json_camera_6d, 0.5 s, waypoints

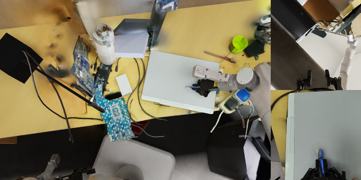R 259 -12 981, -52 9 85, 23 -95 24, 9. L -170 335 894, 95 -18 24, -4 -88 -48, 33. Camera 1000, 0 -24 -97
{"right": {"position": [0.259, -0.012, 0.981], "rotation": [-0.824, -0.315, -0.472, 0.226, -0.945, 0.235], "gripper": 0.009}, "left": {"position": [-0.170, 0.335, 0.894], "rotation": [-0.298, -0.444, 0.845, -0.041, -0.878, -0.476], "gripper": 0.033}}

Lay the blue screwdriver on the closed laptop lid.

{"right": {"position": [0.263, -0.011, 0.995], "rotation": [-0.830, -0.309, -0.465, 0.222, -0.947, 0.234], "gripper": 0.000}, "left": {"position": [-0.170, 0.335, 0.894], "rotation": [-0.298, -0.444, 0.845, -0.041, -0.878, -0.476], "gripper": 0.034}}
